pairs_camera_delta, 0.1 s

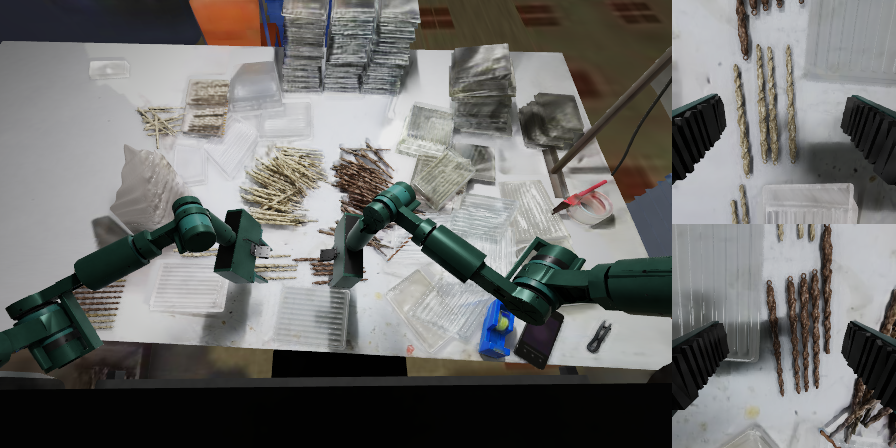R -5 114 837, -26 43 86, 3 -89 46, 80. L -189 106 840, 28 45 85, -4 89 -46, 80. Base. Camera 887, -1 -46 -89

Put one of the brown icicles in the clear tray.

R: position x=+0 y=+2 z=+3 | L: position x=+0 y=+2 z=+2 rotation rx=+0.0 ry=+0.1 rz=+0.1 | base forward=+0 left=+0 turn_left=+0.0
